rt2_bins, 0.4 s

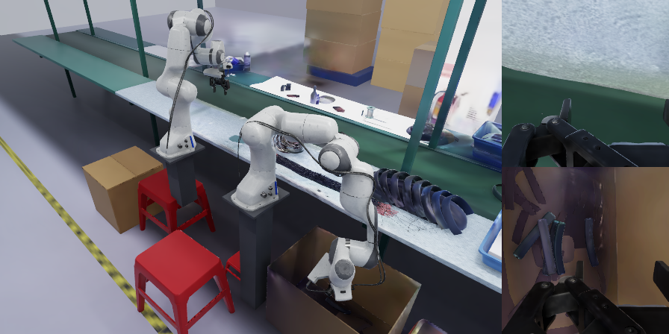R 48 -715 410, 43 25 -87, 90 -4 43, 70. L 493 544 861, 0 0 -100, -21 98 0, 88. Camera -917 -1127 1675, 60 59 -54, 70 -71 0

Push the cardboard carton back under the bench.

0 108 128 171 141 140 80 51 128 128 128 128 128 128 0
